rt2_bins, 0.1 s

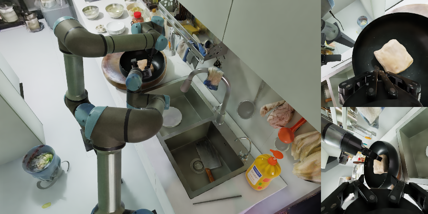R 379 453 420, 43 75 -51, -6 -54 -84, 87. L 478 500 363, -26 -2 -97, 57 80 -17, 0. Camera -28 -479 1334, 32 53 -79, 85 -52 0

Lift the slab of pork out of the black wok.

0 128 128 128 128 128 128 0 128 128 125 128 128 128 255
